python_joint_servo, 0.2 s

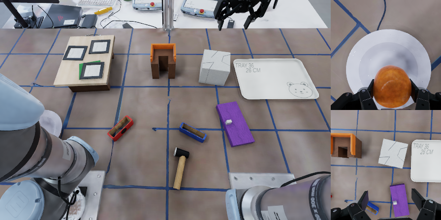R joints 92 -90 88 -96 -89 -2, 528 -211 358, 11 2 -99, 8 -100 -1, 82. L joints -32 -76 -141 -54 90 13, 279 567 94, 0 0 -100, 71 -71 0, 61. Camera 4 -2 725, 49 2 -87, 2 -100 -1
right.servo_j([1.604, -1.563, 1.532, -1.672, -1.550, -0.039])
right.gripper.move(0.082)
left.servo_j([-0.563, -1.323, -2.453, -0.946, 1.571, 0.225])
left.gripper.move(0.061)

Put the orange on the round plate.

left.servo_j([-0.562, -1.344, -2.462, -0.917, 1.571, 0.226])
left.gripper.move(0.020)
